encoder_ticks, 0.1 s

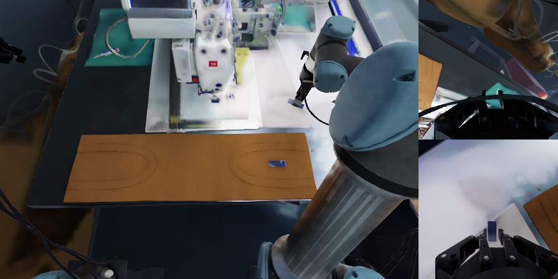R joints 74 -65 104 -129 -90 -74, 597 -339 36, 0 0 -100, -85 53 0, 33. L joints 115 -56 75 -115 -125 78, 671 599 188, 33 -47 -82, 82 58 0, 36. Camera 69 0 753, 46 -1 -89, -1 -100 1
2888,1308,3235,578,1024,1207,33,3357,1407,2898,739,631,2934,36

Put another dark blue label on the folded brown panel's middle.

2889,1313,3236,570,1024,1202,33,3357,1407,2898,739,631,2934,36
